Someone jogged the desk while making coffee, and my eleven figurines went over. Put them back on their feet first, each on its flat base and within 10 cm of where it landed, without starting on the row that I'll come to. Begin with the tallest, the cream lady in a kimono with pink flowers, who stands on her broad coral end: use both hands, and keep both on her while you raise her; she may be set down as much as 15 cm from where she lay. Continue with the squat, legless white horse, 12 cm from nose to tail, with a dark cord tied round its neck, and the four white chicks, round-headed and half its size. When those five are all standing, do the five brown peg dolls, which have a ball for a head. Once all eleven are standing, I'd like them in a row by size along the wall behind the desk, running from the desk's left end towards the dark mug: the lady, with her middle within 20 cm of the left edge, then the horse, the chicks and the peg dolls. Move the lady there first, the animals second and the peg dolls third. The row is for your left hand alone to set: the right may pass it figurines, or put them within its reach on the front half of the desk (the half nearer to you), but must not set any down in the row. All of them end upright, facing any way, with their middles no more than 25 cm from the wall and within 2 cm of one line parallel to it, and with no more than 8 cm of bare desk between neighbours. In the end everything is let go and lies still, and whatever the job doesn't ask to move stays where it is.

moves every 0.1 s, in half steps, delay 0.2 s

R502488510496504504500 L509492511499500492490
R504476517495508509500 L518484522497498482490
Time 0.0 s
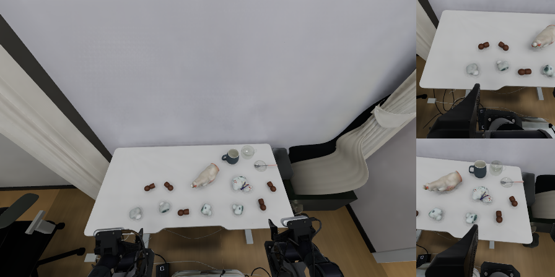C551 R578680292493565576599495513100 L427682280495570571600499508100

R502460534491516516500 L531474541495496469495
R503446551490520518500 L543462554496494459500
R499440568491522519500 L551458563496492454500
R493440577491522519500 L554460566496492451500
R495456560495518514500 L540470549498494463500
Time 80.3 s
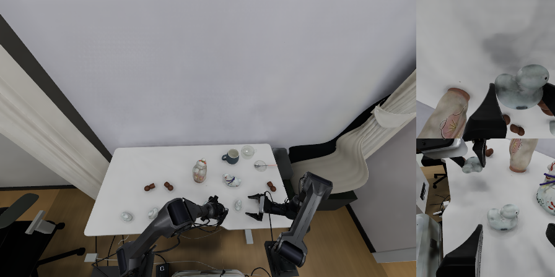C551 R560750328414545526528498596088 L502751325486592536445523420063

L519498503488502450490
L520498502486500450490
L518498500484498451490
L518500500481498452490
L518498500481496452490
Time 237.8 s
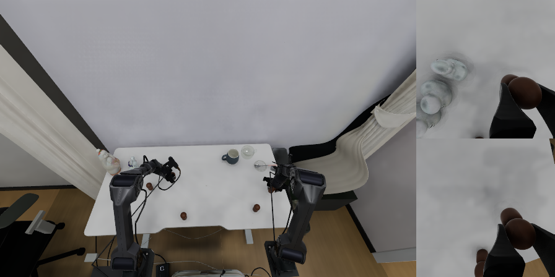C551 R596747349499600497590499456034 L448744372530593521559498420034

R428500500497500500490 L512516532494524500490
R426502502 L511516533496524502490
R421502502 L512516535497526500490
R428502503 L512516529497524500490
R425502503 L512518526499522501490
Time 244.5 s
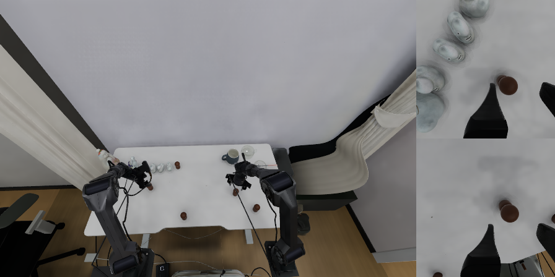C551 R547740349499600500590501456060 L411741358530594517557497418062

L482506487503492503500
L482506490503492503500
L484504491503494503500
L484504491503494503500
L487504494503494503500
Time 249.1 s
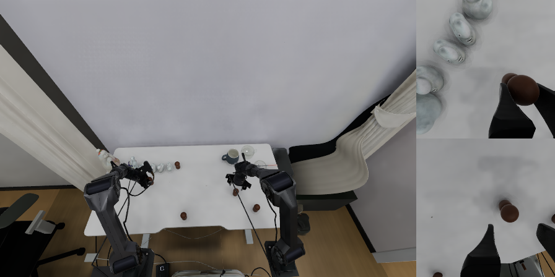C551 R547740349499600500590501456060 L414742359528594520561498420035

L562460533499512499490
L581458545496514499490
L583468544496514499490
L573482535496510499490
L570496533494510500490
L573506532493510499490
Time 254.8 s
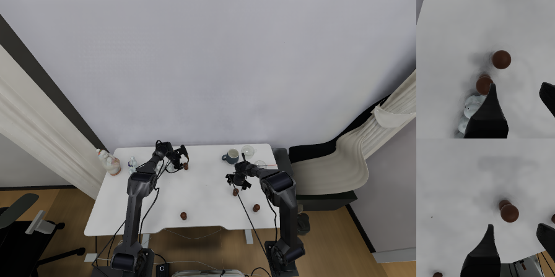C551 R547740349499600500590501456060 L458740384517598510545502411061

L507494447514492526500
L505494449517496520500
L508494443520498520500
L511494445518500516500
L513494442520504510500
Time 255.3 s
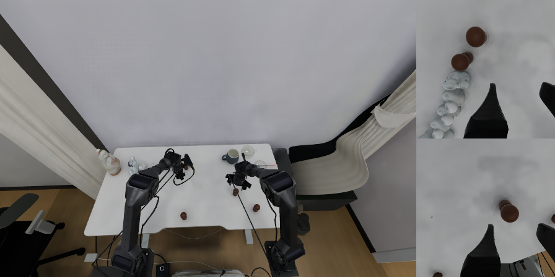C551 R547740349499600500590501456060 L458739368495598517547517413061

L513494437522508506500
L513494442520508502500
L516494440518510497500
L520494435518510492500
L521494434515510489500
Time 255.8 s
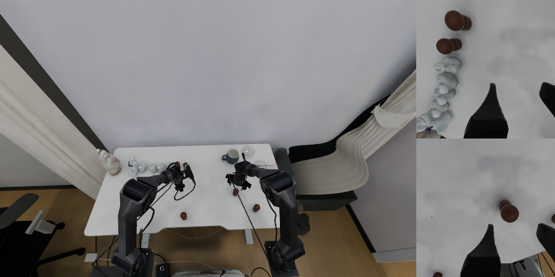C551 R547740349499600500590501456060 L458737354489595528542530414061

L523496429512510481500
L522496426507510477500
L523498432506508476500
L524498428503506473500
L526498422498504469500
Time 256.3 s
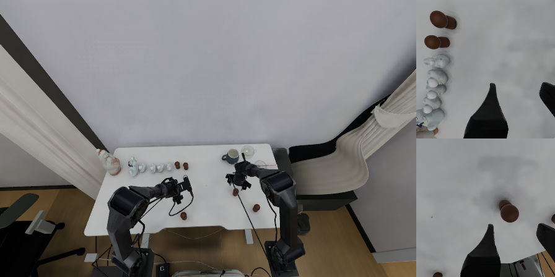C551 R547740349499600500590501456060 L459736337500594535540532414061

L525500423494504471500
L525502421488502468500
L524504422485500468500
L522504426485498468500
L518502452489498477500
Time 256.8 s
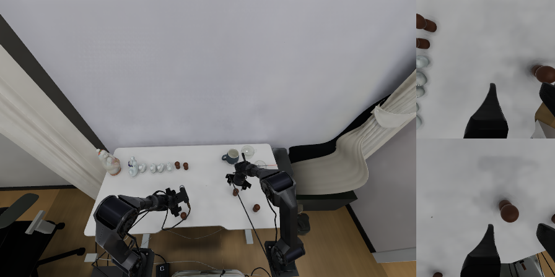C551 R547740349499600500590501456060 L461736323516594531543521412061

L516506464487498481500
L515512468488498484500
L515514465488498484500
L515516468488498487500
L514516472489498488500
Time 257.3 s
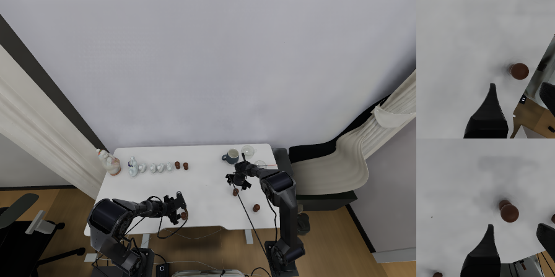C551 R547740349499600500590501456060 L463737314526593524547509412061

L510514480490498491500
L509516487493500493500
L509518492496500496500
L511522494
L511522496496502499500
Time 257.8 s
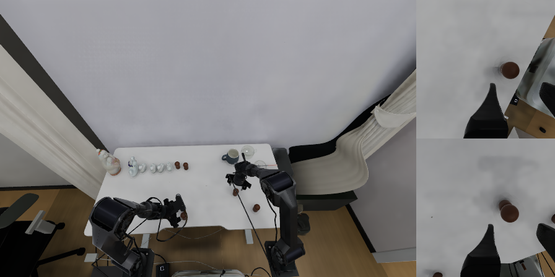C551 R547740349499600500590501456060 L463739311529594521548505412061

L510518495
L511510496
L511506499
L513504501
L513504501
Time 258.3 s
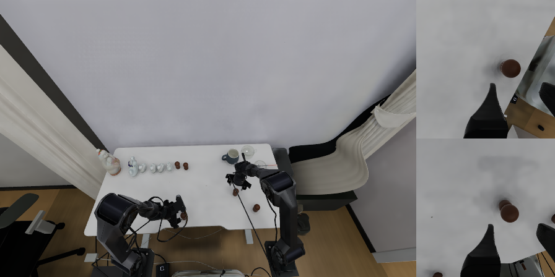C551 R547740349499600500590501456060 L463741311528594519548504413061

L513504501
L511502502
L509500502
L504500501
hold
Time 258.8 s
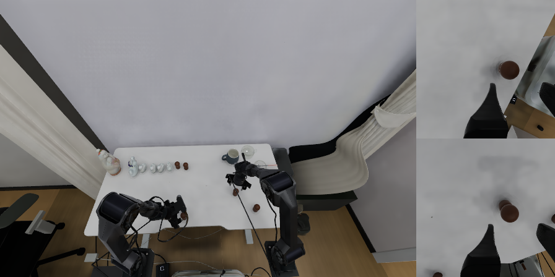C551 R547740349499600500590501456060 L464742311529594518548503412061

hold
hold
hold
L507520504
L513538506496500499500
L519554512
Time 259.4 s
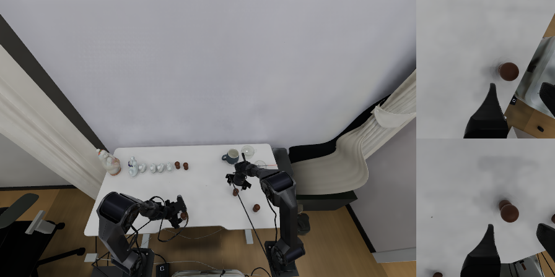C551 R547740349499600500590501456060 L465743311529594518547502412061

L521558516
L519552514
L515546513
L512534511
L509524508
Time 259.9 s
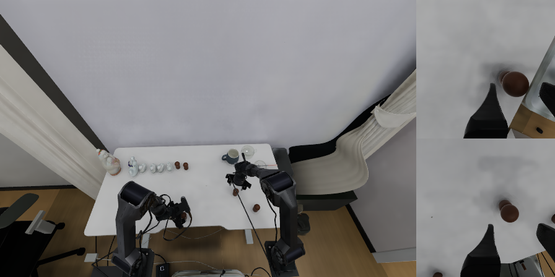C551 R547740349499600500590501456060 L469755313530594516547500412061

L504512504501500501460
L503506500501500501460
L501502501500500500460
L500500500500500500466
L500500500500500500466
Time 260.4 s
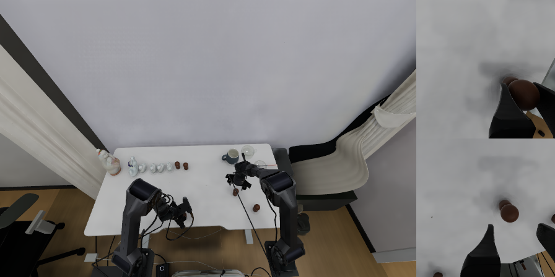C551 R547740349499600500590501456060 L470757313529594517548501412035

L500500500500500500466
L499482499
L499464499497498497490
L502448531505502507490
L502440558511504518490
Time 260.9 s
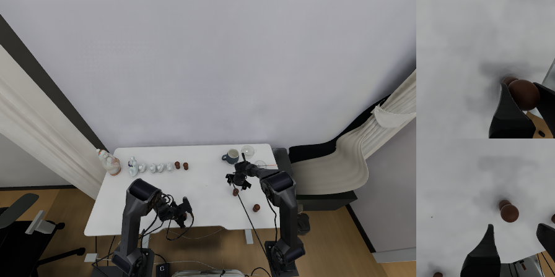C551 R547740349499600500590501456060 L471754314531594517547500412035

L497458551511504518490
L496476529506502511490
L493490505500500506490
L494494500
L496492502
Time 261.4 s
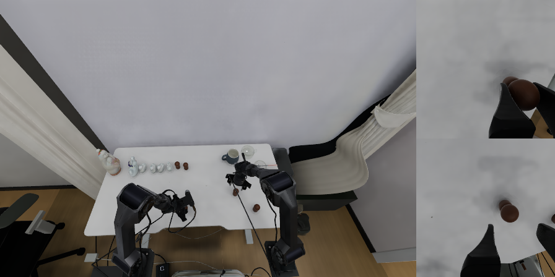C551 R547740349499600500590501456060 L471749321524595520545507411035

L499492504
L499494504
L499496501
hold
hold
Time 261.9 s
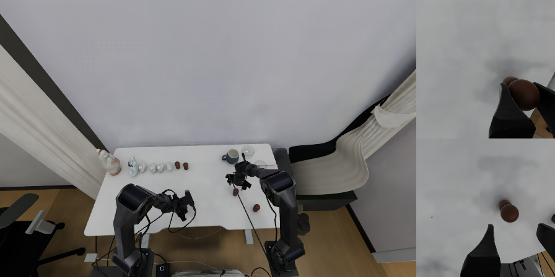C551 R547740349499600500590501456060 L470748321524595521545508411035

hold
hold
L503496530505500510490
L506492559510502516490
L510490570513502519490
L507494573510498519490
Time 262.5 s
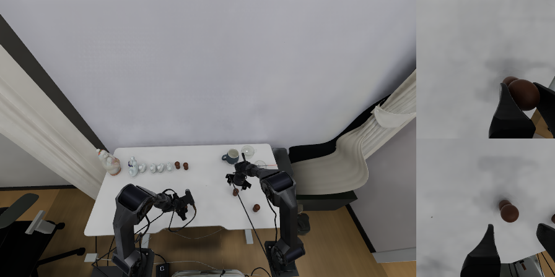C551 R547740349499600500590501456060 L471746327519595524544514411035

L506502575504496520490
L503506569503496518490
L504506571498496517490
L506508572495492514490
L505510566494492510490
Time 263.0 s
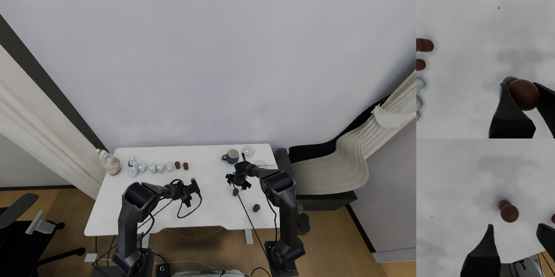C551 R547740349499600500590501456060 L473745342509595530544523413035

L503510569492492506490
L502510574489490504490
L502510571490492502490
L502510571489492498490
L503512572487494494490
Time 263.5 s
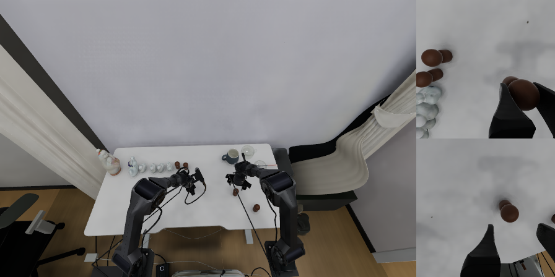C551 R547740349499600500590501456060 L477745359503596526547522415035

L503512566487494494490
L503512569488496489490
L504514573486498485490
L505514561488500487490
L501516562490502484490
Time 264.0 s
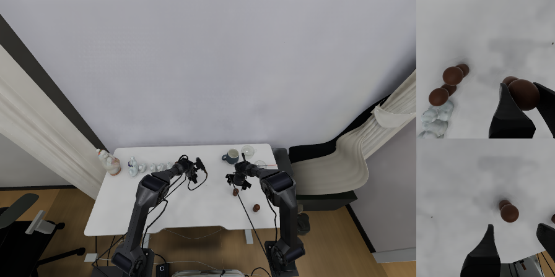C551 R547740349499600500590501456060 L479746374507598521551514415035

L501516568492504479490
L502516549493504483490
L500516543496506483490
L498518544497506482490
L501522547500508482490
